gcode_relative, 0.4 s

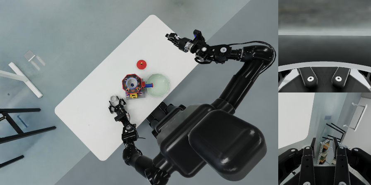R 474 -354 302, 86 2 -52, 50 26 83, 35. L 468 200 26, 95 -18 -26, 19 98 -1, 70. Camera 274 85 1173, 8 -6 -99, -69 -73 -1

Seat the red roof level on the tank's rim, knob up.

T1 G91 G1 X16.1 Y53.9 Z-69.2 A-19.3 B5.4 C17.5 S37.0
T2 G91 G1 X-23.4 Y4.1 Z7.2 A-0.1 B0.0 C0.0 S71.0
